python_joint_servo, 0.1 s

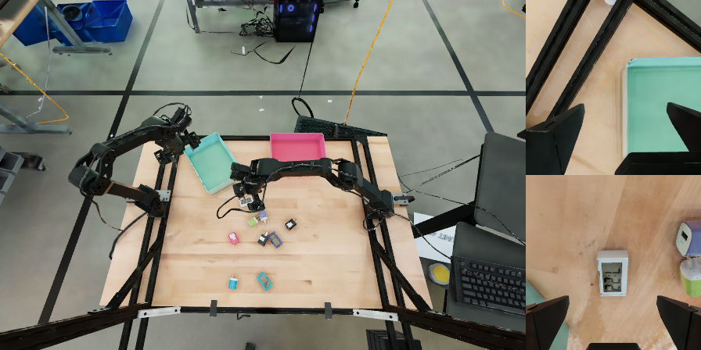R joints -6 137 117 -51 -9 -23, 46 76 60, -11 31 -94, -95 -30 1, 80. L joints 62 80 52 -56 -8 -62, 224 358 103, 16 6 -98, 55 -83 4, 80. Camera -251 6 929, 42 1 -91, 1 -100 -1
right.servo_j([-0.112, 2.397, 2.035, -0.886, -0.152, -0.398])
right.gripper.move(0.080)
left.servo_j([1.083, 1.393, 0.915, -0.973, -0.147, -1.076])
left.gripper.move(0.080)

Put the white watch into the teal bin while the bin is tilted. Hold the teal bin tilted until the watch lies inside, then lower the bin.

right.servo_j([-0.110, 2.411, 2.029, -0.866, -0.152, -0.397])
right.gripper.move(0.068)
left.servo_j([1.076, 1.421, 0.902, -0.933, -0.148, -1.082])
left.gripper.move(0.040)
